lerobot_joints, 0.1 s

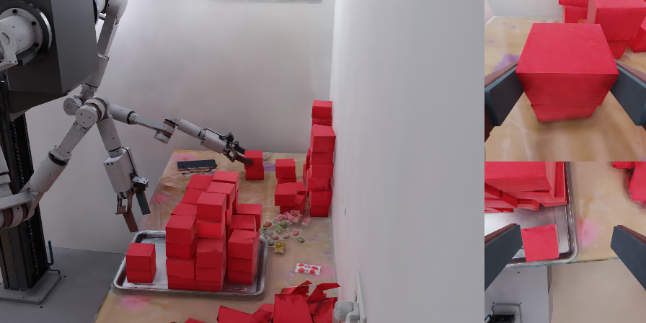R joints 113 -72 -81 -117 21 127 2, 389 -407 208, 25 1 -97, -3 -100 -2, 78. L joints -68 -96 111 -103 60 34 -56, 543 328 73, 88 13 -46, 15 -99 1, 64. Camera 886 -1699 990, -17 90 -41, 98 18 0
{"right_j1.pos": 113.0, "right_j2.pos": -71.8, "right_j3.pos": -80.6, "right_j4.pos": -116.9, "right_j5.pos": 21.2, "right_j6.pos": 126.8, "right_j7.pos": 2.4, "right_grip.pos": 100, "left_j1.pos": -67.8, "left_j2.pos": -96.0, "left_j3.pos": 111.2, "left_j4.pos": -103.1, "left_j5.pos": 60.1, "left_j6.pos": 34.1, "left_j7.pos": -55.7, "left_grip.pos": 82}

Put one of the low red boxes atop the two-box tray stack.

{"right_j1.pos": 113.0, "right_j2.pos": -71.8, "right_j3.pos": -80.6, "right_j4.pos": -116.9, "right_j5.pos": 21.2, "right_j6.pos": 126.8, "right_j7.pos": 2.4, "right_grip.pos": 100, "left_j1.pos": -67.8, "left_j2.pos": -95.8, "left_j3.pos": 111.4, "left_j4.pos": -103.2, "left_j5.pos": 59.8, "left_j6.pos": 34.3, "left_j7.pos": -55.5, "left_grip.pos": 75}
